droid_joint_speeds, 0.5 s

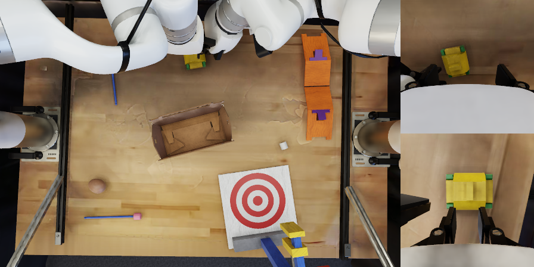R joints -32 21 6 69 19 34 127, 258 5 106, -7 33 -94, 98 18 -1, 28. L joints 28 11 -4 71 1 61 -66, 215 72 166, 0 2 -100, 1 100 2, 81. Camera -20 20 860, 3 0 -100, 2 -100 0

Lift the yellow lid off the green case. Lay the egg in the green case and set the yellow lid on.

[0.02, 0.05, -0.01, 0.06, -0.02, 0.01, 0.03, 0.68, 0.00, -0.09, -0.02, 0.00, 0.00, 0.10, 0.06, 0.26]
